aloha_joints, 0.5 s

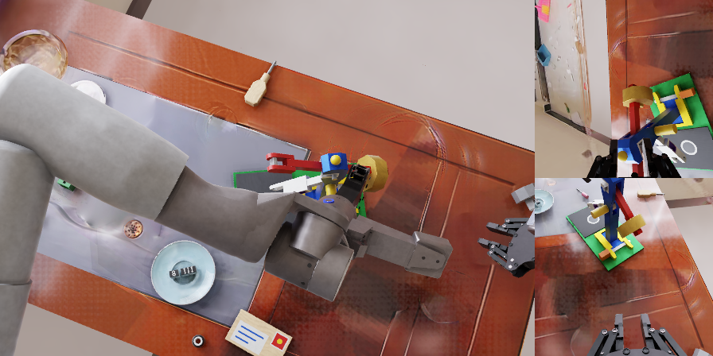R joints 105 71 -126 -82 54 -7 57, 450 -288 211, 19 69 -70, 98 -20 7, 20. L joints -104 7 106 -105 -98 68 38, 440 -71 260, 62 -13 -78, -78 -1 -62, 29. Camera 149 -37 1093, 29 11 -95, 35 -94 0
[-1.816, 0.123, 1.852, -1.830, -1.719, 1.181, 0.655, 0.42, 1.825, 1.236, -2.206, -1.432, 0.940, -0.122, 1.000, 0.29]

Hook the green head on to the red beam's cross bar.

[-2.048, 0.447, 1.901, -2.122, -2.176, 0.999, 0.835, 0.40, 1.825, 1.236, -2.206, -1.432, 0.940, -0.122, 1.000, 0.28]
